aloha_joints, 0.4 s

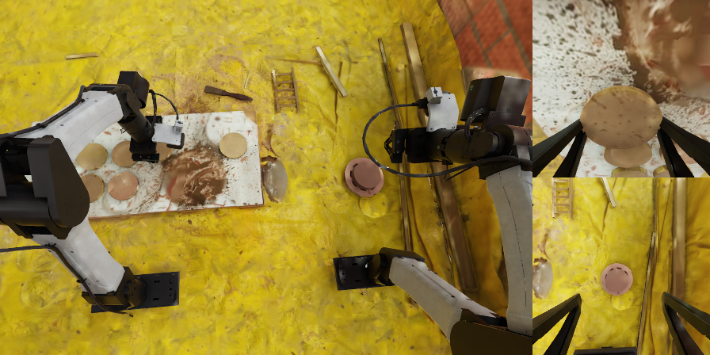R joints -13 68 66 -61 -5 -12, 273 -359 213, 46 -2 -89, 0 -100 2, 98. L joints -6 121 86 -55 -2 87, 391 275 26, 1 3 -100, -100 4 -1, 83. Camera 59 -8 719, 30 -5 -95, -8 -100 2
[-0.099, 2.110, 1.508, -0.964, -0.027, 1.512, 0.85, -0.228, 1.184, 1.151, -1.065, -0.085, -0.214, 0.99]

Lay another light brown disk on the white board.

[-0.102, 2.120, 1.494, -0.960, -0.027, 1.509, 1.00, -0.228, 1.184, 1.151, -1.065, -0.085, -0.214, 1.00]
